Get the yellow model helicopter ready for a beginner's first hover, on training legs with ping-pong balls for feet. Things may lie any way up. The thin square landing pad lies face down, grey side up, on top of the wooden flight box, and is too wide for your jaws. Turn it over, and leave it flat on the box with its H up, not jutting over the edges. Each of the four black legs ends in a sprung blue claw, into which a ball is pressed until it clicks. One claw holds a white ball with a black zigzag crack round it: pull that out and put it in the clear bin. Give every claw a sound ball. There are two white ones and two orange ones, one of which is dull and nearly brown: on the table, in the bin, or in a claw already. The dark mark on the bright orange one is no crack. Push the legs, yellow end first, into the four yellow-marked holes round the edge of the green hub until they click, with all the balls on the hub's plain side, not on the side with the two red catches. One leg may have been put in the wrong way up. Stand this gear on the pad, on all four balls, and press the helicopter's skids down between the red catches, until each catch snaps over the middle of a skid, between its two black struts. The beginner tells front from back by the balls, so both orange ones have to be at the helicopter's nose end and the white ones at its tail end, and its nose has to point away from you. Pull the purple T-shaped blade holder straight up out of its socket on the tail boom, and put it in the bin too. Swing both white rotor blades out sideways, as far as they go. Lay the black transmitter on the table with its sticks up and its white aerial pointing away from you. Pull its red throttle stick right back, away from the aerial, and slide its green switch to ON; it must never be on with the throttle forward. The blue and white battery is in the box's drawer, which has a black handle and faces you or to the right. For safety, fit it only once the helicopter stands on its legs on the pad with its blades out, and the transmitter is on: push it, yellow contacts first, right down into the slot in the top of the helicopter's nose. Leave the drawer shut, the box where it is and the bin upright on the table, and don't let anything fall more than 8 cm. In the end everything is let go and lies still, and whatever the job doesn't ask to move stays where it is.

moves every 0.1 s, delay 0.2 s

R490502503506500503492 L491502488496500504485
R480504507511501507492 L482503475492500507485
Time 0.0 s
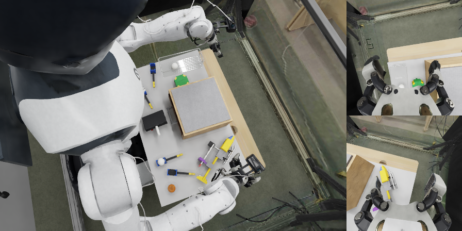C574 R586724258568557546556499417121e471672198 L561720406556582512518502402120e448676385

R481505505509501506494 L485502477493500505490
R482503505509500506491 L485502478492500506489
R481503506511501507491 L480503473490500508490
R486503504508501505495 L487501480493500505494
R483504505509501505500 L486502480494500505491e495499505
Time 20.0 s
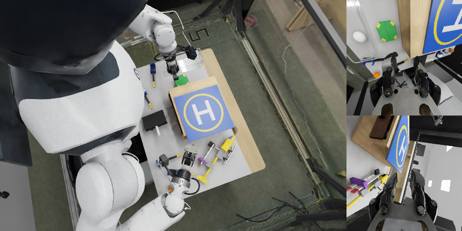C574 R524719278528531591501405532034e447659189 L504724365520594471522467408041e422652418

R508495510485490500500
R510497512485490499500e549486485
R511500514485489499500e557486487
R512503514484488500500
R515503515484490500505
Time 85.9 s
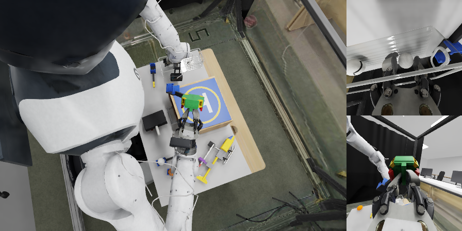C574 R518663307508440580598488482010e500655192 L496766406483596524402485489039e463644412

L499501501500500500462
L499501501
L498501501
L498501501
L499501501
L499501501
L498501501
L498501501
L499501501
R499515502498501497491 L499486501
R498530504496503494491 L498471501
R497531504496503495491 L501470502
R496531504496502495491 L503470500
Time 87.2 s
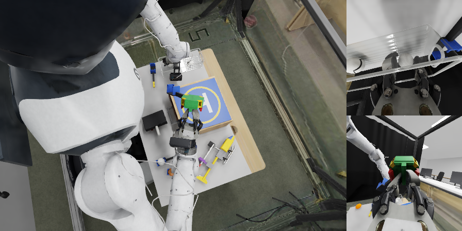C574 R518668308506442581596483480010e500656194 L495760406482595524402484489039e461641415

R496534505496502494491 L502466499
R497531504496502495491 L503468499
R497529504496502495491 L504473488495499500490
R497531504496503494491e491515509 L504476477491498500490
R496531504496503494491e490516510 L506476475491497500490
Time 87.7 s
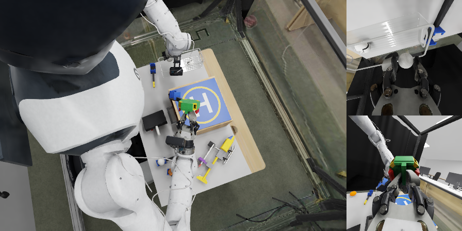C574 R517684310504447585593471478010e500663199 L495746403481596521402483489039e458632420

R499518502498502497491 L506478474491497500490e502486503
R500506500 L507480472490497500490e503487502
L506481471489497500490
L504488482493498500490
L504488482494498500490
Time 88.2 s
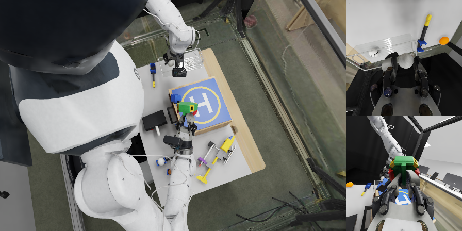C574 R516692311503450586591466477010e498667202 L498735388480598501403480487039e458627422

L504484474491497500490
L507481470489497500490
L505488482493498500490
L504488482493498500490
L504484473490497500490e504492500
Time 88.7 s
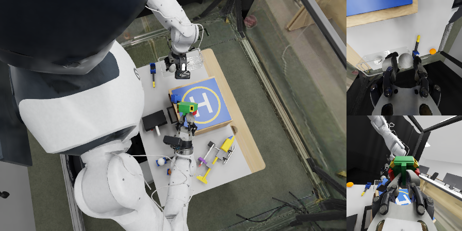C574 R516692311503450586591466477010e498667202 L500729376480597487404478485039e458624422

L506481470489497500490e504492499
L504488483494499500490
Re494502498 L504488481494499500490
Re494502498 L504484472491497501490
L506481467489497500490
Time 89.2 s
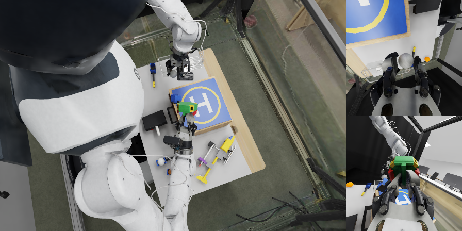C574 R515692311502449586591466477010e497667202 L501722364479593471405474484039e459622422

L504488481493498499490
L504489482493498500490
L504487478492498501490
L504487477492498500490
L503490481493498500490
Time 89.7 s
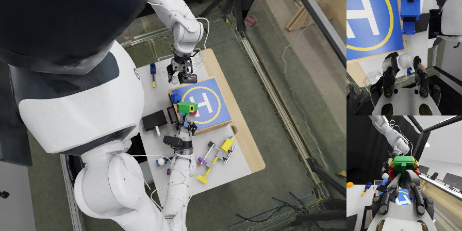C574 R516692311503449586591466477010e496667202 L503714351480587456406471484039e460622421

L501493487495499501490
L500498489
L501501490499499500490
L500502490
L499502491498500500490
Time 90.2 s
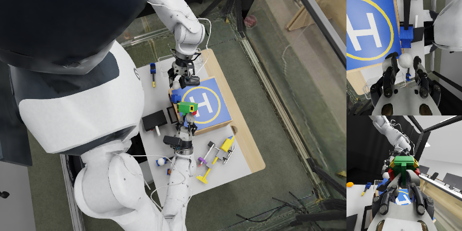C574 R516692311503449586591466477010e496667201 L504711344481584449406470484039e462623421

L499501491
L500502493
Re495502498 L501502493
Re494502498 L500502495
L500501498
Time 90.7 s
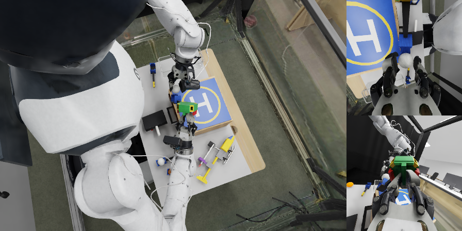C574 R515692311503450586591466477010e496668201 L504712340481583448406469485039e463624420

hold
hold
hold
hold
hold
hold
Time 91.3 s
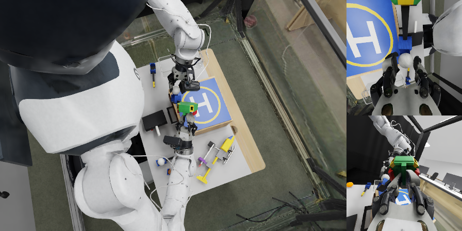C574 R516692311503449586591466477010e495668201 L504712339481583447406469485039e464625419

hold
L501502498499500500490
L501504496
L500504496
L500503495
L500503494499500500490
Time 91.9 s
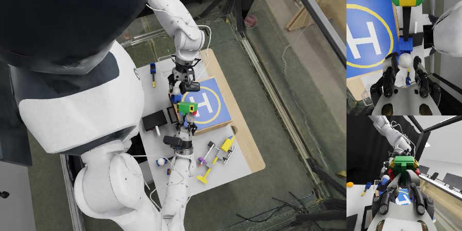C574 R516692311503449586591466477010e495668201 L504713338481583447406469485039e464626419

L500503495
L500503495
L500503494
L499503494
L499503494
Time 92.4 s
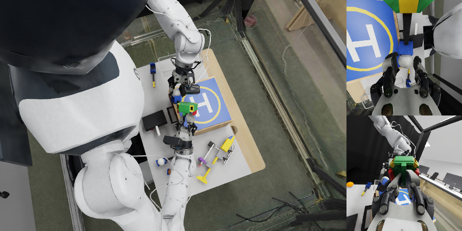C574 R516692311503450586591466477010e495668201 L504715335481582446406469485039e465627417

L499503493
L500502494
L500503494
L500503494
L499502496
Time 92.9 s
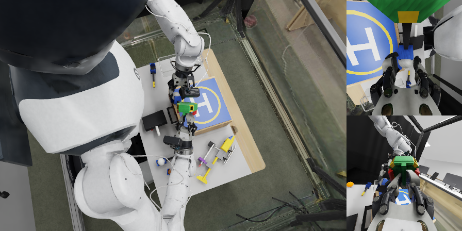C574 R516692311503450586591466477010e495668201 L504716333481582446406469485039e467628416

L499502497
L500502496
L501499496
L502496498
L501496499
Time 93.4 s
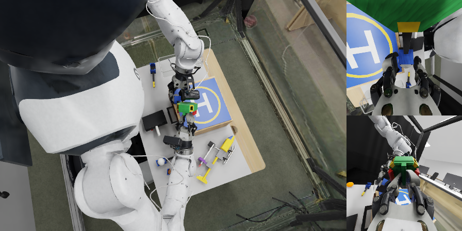C574 R516692311503450586591466477010e495668201 L504717331481582446406469486039e468629415

L501497499
hold
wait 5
L500500500500500500518
L500500500500500500518
L501500500500500500515
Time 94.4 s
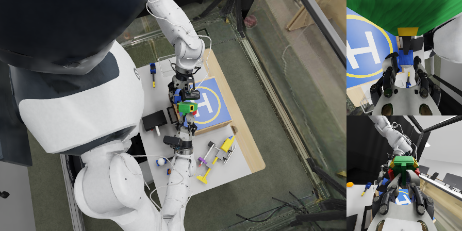C574 R516692311503449586591466477010e495668201 L505716330481582446406469486040e468629415

hold
hold
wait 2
L503485510
L507469521
L502480530504501496500
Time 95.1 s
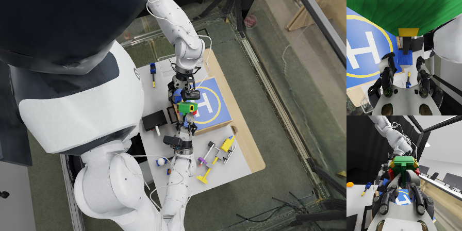C574 R516692311503449586591466477010e495668201 L504714331480582446406468486055e467627416

L492499533509503494500
L487505522507503497500
L486511518507502497492
L483519521509502496492
L478522523509503496495
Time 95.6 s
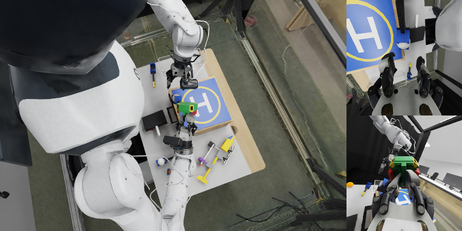C574 R516692311503449586591466477010e495668201 L503711345485589456404477486053e460622421

L477523522509503497500
L477523522509501497500
L477523522509501497500
L483514513505501499500
L484515512506501499492e488508503
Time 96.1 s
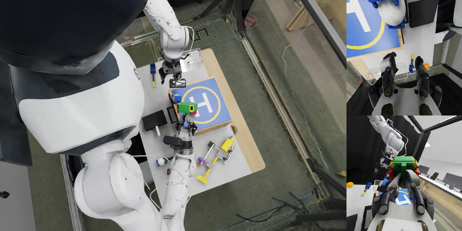C574 R516692311503449586591466477010e495668201 L494722357492596473402488487048e453624424

L483520519509501497492e485510504
L477523520509501497495
L477524521509501497495
L476525520509501498500
L476525521510500499500
